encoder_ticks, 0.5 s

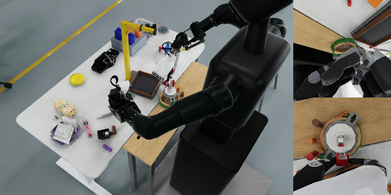R joints 81 -10 -22 61 -103 -12 30, 356 2 128, -25 4 -97, 11 99 1, 21, tips -15 123 191, -16 172 200, -26 128 150, -48 134 143, -69 139 137. L joints -51 44 -18 -66 97 -5 -31, 421 196 158, -35 -62 -70, 80 -59 11, 20, tips 57 135 191, 60 178 200, 60 135 146, 80 139 136, 101 145 128. Camera -145 775 1143, 40 -48 -78, -77 -64 0
2973,1937,1796,2742,876,1908,2395,21,-15,123,191,-16,172,200,-26,128,150,-48,134,143,-69,139,137,1470,2549,1848,1295,3153,1988,1694,20,57,135,191,60,178,200,60,135,146,80,139,136,101,145,128

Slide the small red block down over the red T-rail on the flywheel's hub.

2968,1936,1793,2748,873,1905,2389,0,-15,123,191,-16,171,200,-26,128,150,-48,134,143,-69,139,137,1470,2549,1848,1295,3153,1988,1694,24,57,135,191,60,177,200,60,135,146,80,139,136,101,145,128
